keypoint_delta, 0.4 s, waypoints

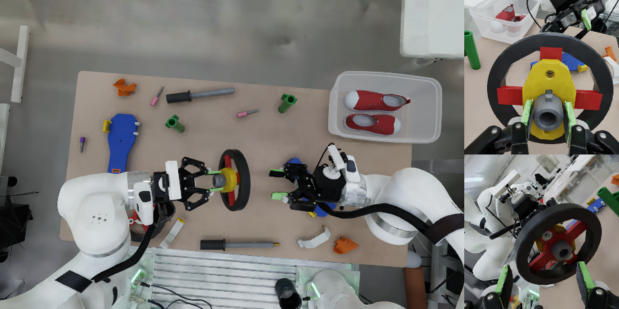R 104 607 -45, -100 0 8, 5 71 70, 72. L -40 630 -40, 92 39 5, 11 -12 -99, 35. Camera 819, 0 100 5, 100 0 0

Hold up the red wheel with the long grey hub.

R486501502499504504500497498 L511515513511449517523437449
